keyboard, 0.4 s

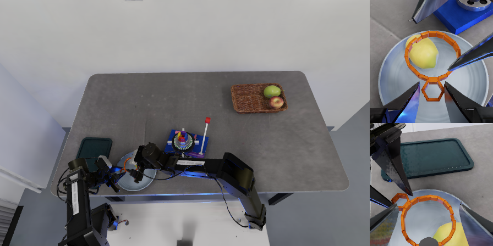R -253 857 342, -83 52 22, 26 0 97, 68. L -299 881 310, 53 70 48, 68 -1 -74, 26. Camera 986, -2 85 53, 100 3 0

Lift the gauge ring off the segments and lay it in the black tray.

R> d25 r23 s6 L> a48 f2 w24 k1 q5 j1 x2
